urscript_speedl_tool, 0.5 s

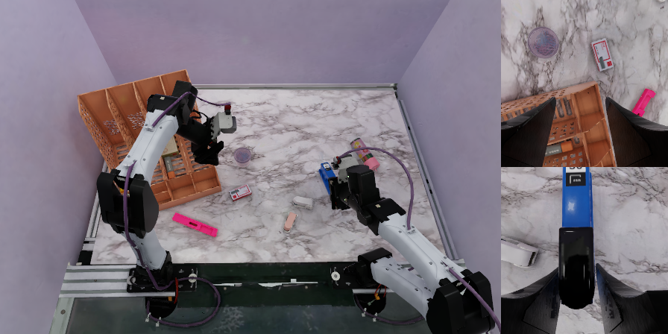R 291 892 390, -14 73 67, 97 -4 24, 37. L -91 782 474, 66 75 2, 11 -8 -99, 59. Camera 961, 1 88 48, 100 -2 0

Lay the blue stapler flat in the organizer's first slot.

speedl(in_tool([0.054, -0.070, 0.015, 0.49, -0.04, -0.45]), a=5) # right
rq_move(255) # right
speedl(in_tool([0.007, 0.029, 0.024, -0.03, 0.16, 0.08]), a=5) # left
rq_move(91) # left
